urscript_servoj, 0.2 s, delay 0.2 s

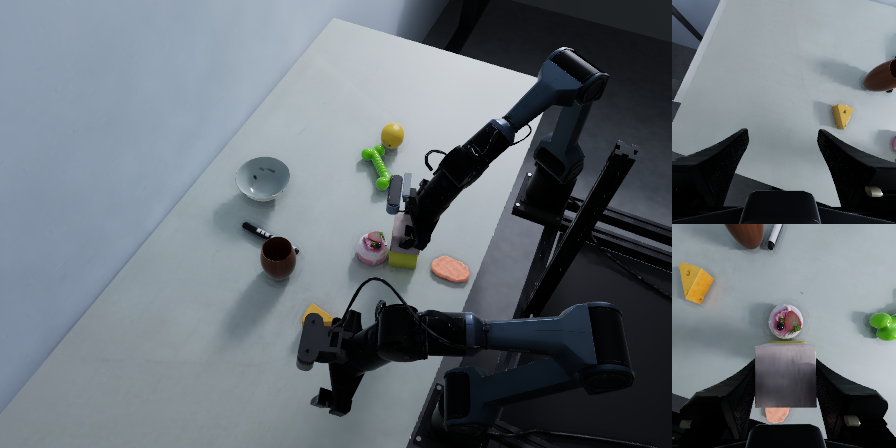R joints 60 101 -66 -17 46 53, 226 3 100, 33 12 -94, 31 -95 -2, 59. L joints 20 56 -41 -3 53 4, 217 378 178, 45 15 -88, 31 -95 0, 92. Camera 37 678 1064, 27 -52 -81, -89 -46 0
servoj([1.0497, 1.7578, -1.1559, -0.2929, 0.8059, 0.9230]) # right
rq_move(103) # right
servoj([0.3464, 0.9717, -0.7121, -0.0546, 0.9212, 0.0775]) # left
rq_move(20) # left

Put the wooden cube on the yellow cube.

servoj([1.0512, 1.7671, -1.1575, -0.2985, 0.8145, 0.9296]) # right
rq_move(0) # right
rq_move(22) # left
